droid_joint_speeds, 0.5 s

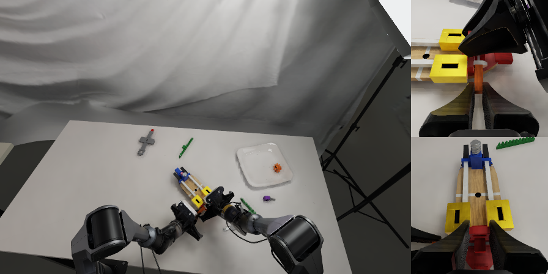R joints 38 103 -33 -12 -28 5, 304 -37 61, 56 56 -61, 71 -70 1, 23. L joints -60 111 -30 -25 -43 10, 249 0 36, 65 -52 -55, -66 -75 -6, 10. Camera -70 -37 919, 64 3 -77, 9 -100 3

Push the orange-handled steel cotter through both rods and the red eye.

[0.02, 0.00, 0.02, 0.06, -0.03, -0.05, 0.65, -0.01, -0.01, 0.01, 0.00, -0.01, 0.00, 1.00]
